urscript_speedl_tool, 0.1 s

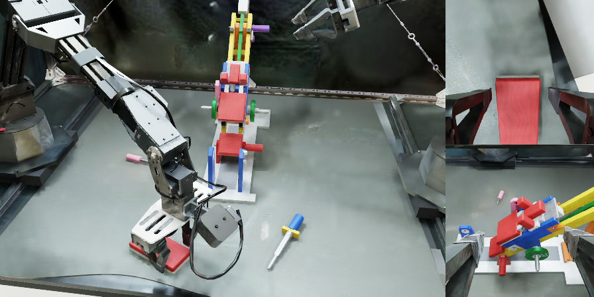R 149 275 834, -91 39 11, 10 -3 99, 66. L -83 565 509, 0 100 -2, -57 -2 -82, 66. Camera 587, 0 56 83, 100 0 0

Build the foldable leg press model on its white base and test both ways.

speedl(in_tool([0.000, 0.000, 0.000, 0.00, 0.00, 0.00]), a=5) # right
rq_move(2) # right
speedl(in_tool([0.000, 0.000, 0.028, 0.00, 0.00, 0.00]), a=5) # left
rq_move(0) # left
